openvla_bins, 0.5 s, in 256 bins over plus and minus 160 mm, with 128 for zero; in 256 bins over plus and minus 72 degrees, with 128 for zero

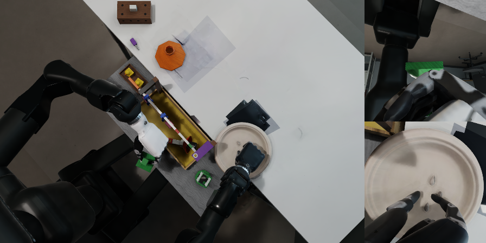R 225 106 1064, -4 -3 100, 58 -81 0, 18, tips -10 89 177, -15 128 188, -23 87 125, -40 84 125, -57 84 116. L -120 133 926, -34 78 53, 90 44 -6, 16, tips 21 100 168, 22 143 173, 26 104 118, 46 107 114, 62 108 107. Camera 1102, 0 -10 -100

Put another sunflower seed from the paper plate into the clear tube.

130 125 150 129 128 130 38 128 128 128 128 128 128 128 128 128 128 128 128 128 128 128 128 128 128 128 128 128 0 128 128 128 128 128 128 128 128 128 128 128 128 128 128 128
